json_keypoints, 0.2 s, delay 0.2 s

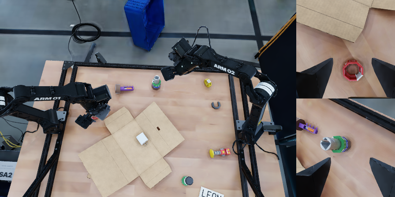R 268 -87 115, 7 45 -89, 53 -77 -35, 61. L 65 255 55, -7 -12 -99, -86 51 0, 62. Camera -224 7 992, 38 1 -92, 5 -100 1
{"right": {"points": [260.3, -141.0, 222.2, 247.0, -55.4, 129.8, 289.8, -118.2, 101.2]}, "left": {"points": [73.4, 269.3, 173.8, 29.5, 275.4, 55.0, 99.9, 233.9, 55.0]}}

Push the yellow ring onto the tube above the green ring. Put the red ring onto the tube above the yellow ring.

{"right": {"points": [261.0, -141.9, 221.3, 267.3, -50.4, 133.8, 268.5, -122.9, 96.2]}, "left": {"points": [88.7, 304.5, 155.9, 42.5, 306.9, 37.8, 115.4, 268.4, 37.2]}}
